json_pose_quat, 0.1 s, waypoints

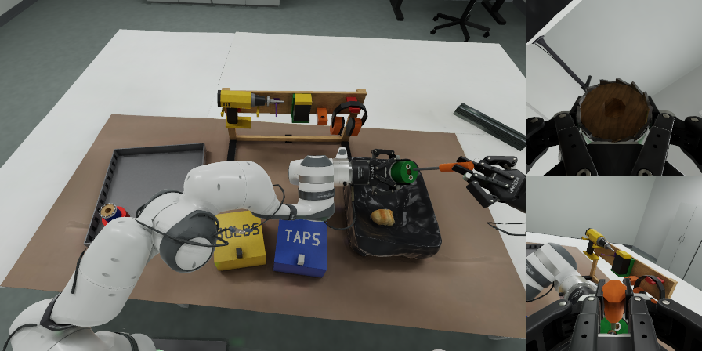R 445 -409 367, 56 82 -5, 80 -53 27, 21. L 531 -365 218, 1 -99 12, 80 8 59, 66. Camera 17 7 866, 58 7 -81, 10 -100 -1
{"right": {"position": [0.445, -0.409, 0.367], "rotation": [0.235, -0.587, -0.422, -0.649], "gripper": 0.021}, "left": {"position": [0.531, -0.365, 0.218], "rotation": [0.669, 0.592, 0.303, -0.331], "gripper": 0.066}}

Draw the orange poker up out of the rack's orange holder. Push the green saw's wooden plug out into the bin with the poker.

{"right": {"position": [0.456, -0.402, 0.353], "rotation": [0.224, -0.584, -0.429, -0.652], "gripper": 0.000}, "left": {"position": [0.530, -0.366, 0.218], "rotation": [0.670, 0.594, 0.298, -0.330], "gripper": 0.025}}
